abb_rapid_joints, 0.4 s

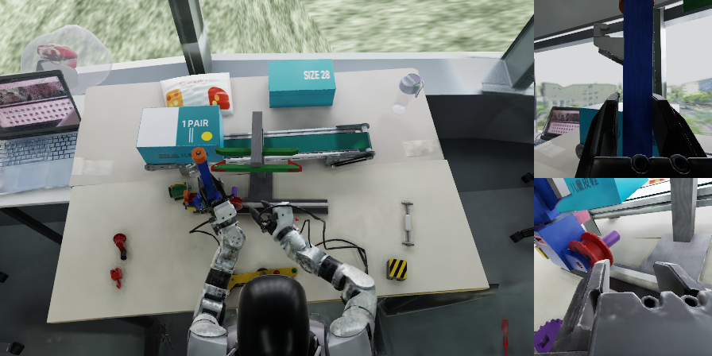R joints -50 -25 60 19 68 -14 -11, 379 41 57, 78 60 -18, 53 -78 -32, 39. L joints -36 13 -13 12 7 -9 48, 402 164 204, 79 40 47, 47 -88 -4, 24. Camera -30 8 1063, 45 0 -90, -3 -100 -2
T_ROB_R: MoveAbsJ [-49.6,-24.8,59.7,18.5,68.1,-13.8,-11.5], vmax, fine, tool0;
T_ROB_R: g_MoveTo 38.7;
T_ROB_L: MoveAbsJ [-35.9,13.2,-12.9,11.8,7.4,-9.5,48.0], vmax, fine, tool0;
T_ROB_L: g_MoveTo 23.9;

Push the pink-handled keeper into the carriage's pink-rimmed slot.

T_ROB_R: g_MoveTo 39.1;
T_ROB_L: MoveAbsJ [-39.2,12.1,-13.0,16.6,10.7,-16.2,52.8], vmax, fine, tool0;
T_ROB_L: g_MoveTo 0.0;
